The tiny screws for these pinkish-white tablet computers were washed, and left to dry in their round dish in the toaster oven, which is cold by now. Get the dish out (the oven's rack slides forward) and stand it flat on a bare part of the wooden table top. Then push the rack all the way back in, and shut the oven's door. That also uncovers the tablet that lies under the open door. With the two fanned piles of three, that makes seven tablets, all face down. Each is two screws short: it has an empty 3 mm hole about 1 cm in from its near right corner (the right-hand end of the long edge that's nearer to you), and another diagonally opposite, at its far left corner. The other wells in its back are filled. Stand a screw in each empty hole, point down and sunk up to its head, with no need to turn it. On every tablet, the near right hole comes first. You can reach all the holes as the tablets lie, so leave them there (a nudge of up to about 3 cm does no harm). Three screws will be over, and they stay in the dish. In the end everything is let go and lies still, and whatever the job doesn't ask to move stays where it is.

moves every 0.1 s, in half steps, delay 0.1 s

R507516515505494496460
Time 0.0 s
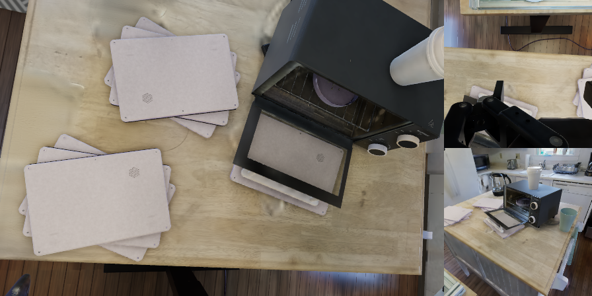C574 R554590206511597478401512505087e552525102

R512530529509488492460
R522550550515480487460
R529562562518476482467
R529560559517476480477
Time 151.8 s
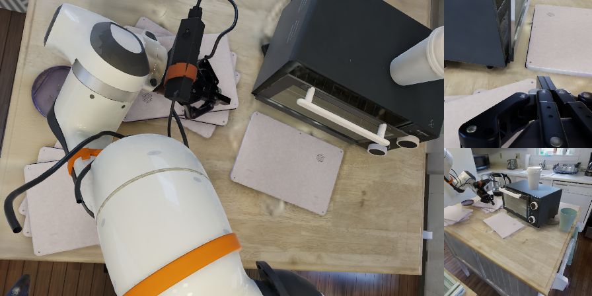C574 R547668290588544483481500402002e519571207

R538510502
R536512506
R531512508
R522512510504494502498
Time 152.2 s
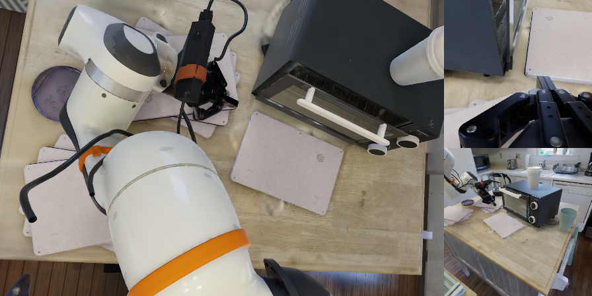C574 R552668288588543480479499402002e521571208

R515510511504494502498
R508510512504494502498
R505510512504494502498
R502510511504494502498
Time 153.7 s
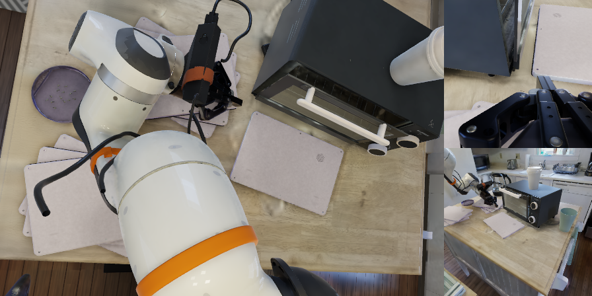C574 R555671290588544483481500402002e522570208

hold
hold
R497502500
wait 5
R500504500
hold
hold
hold
hold
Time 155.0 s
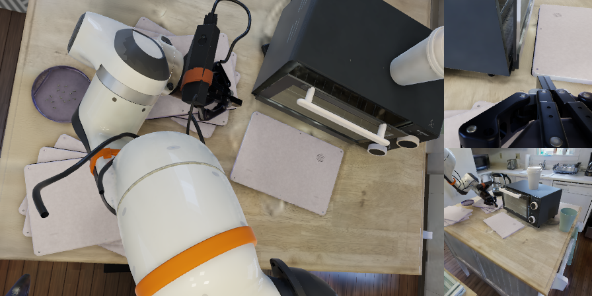C574 R555671290588544483481501402002e522570208

hold
R500504500
R500504500
R501504502
R501504502
R501504502
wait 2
R500502503
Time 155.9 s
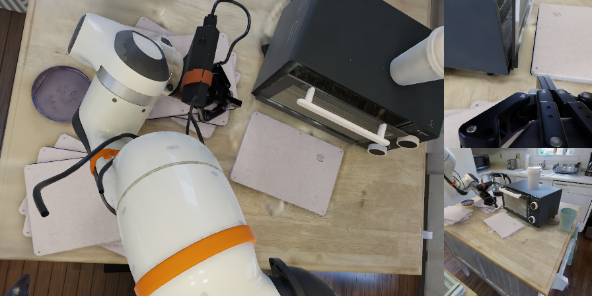C574 R555672289588544483481501402002e522571208

R500502503
R500502503
R500502503
R498504504
R500504503
R500504503
R500504503
R500504503
R500504503
R500504503
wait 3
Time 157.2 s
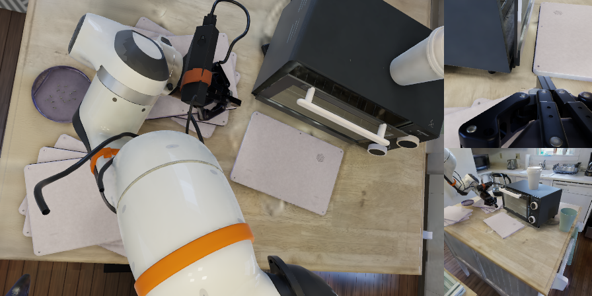C574 R555672290588544484481501402002e522571209

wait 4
R499498498
R497498500
hold
hold
R497498500498502501514
R497498500498500501512
R499496498498500501510
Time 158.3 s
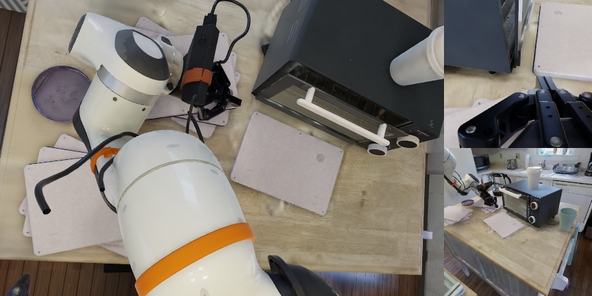C574 R555672290588544484481501402008e522571209

R497496497
R497492497
R499490496
R492478497499500508500
R485466497502500517500
R470460499503500531500
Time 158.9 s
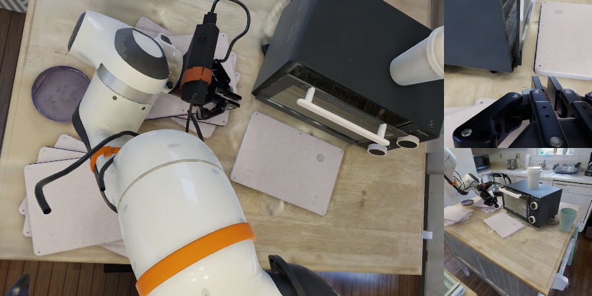C574 R555672291588544484481501402014e522571209

R462458498507500544500
R457460492507500554500
R457462487507500557500
R471470478504500541500
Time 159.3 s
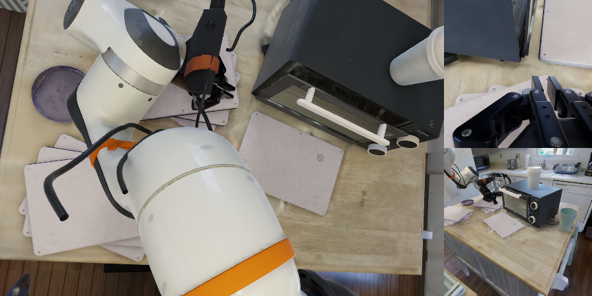C574 R549667295578561486481502402014e526563207

R485482470501500526500
R493494467499500514500
R494506468498498507500
R494508471497498505500
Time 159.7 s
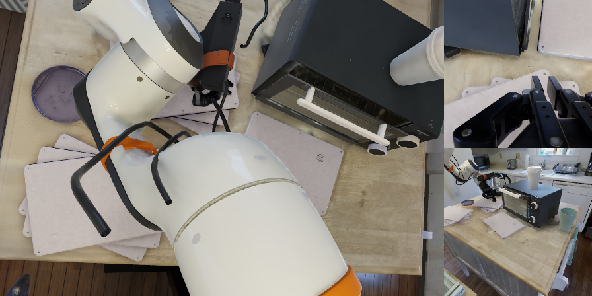C574 R547663295570570487480502402014e531556204

R495504475
R497500479
R500496484
R501496489
